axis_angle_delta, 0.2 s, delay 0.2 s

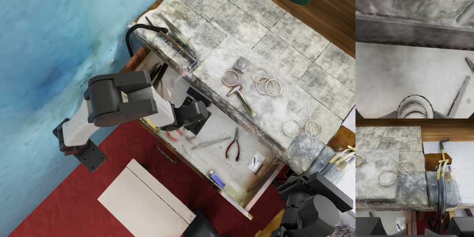R 359 -266 70, 82 1 -57, 1 -100 -1, 31. L 341 93 -136, 56 -12 -82, 2 -99 16, 58. Camera 149 -7 755, 18 17 -97, 68 -74 -1

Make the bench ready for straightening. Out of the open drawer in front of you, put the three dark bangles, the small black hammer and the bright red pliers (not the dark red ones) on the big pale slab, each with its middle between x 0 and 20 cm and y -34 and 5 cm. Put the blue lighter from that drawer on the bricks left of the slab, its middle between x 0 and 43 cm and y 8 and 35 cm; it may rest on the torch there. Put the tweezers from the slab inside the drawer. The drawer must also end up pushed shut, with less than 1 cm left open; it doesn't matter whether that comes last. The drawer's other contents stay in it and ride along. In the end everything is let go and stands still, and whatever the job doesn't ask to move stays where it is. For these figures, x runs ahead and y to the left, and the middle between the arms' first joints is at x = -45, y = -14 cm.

right position: 0.0 0.0 0.0; rotation: 0.16 -0.99 0.01 0.1; gripper: 3.1
left position: -0.7 1.5 11.7; rotation: 0.43 -0.51 -0.74 5.1; gripper: 4.7
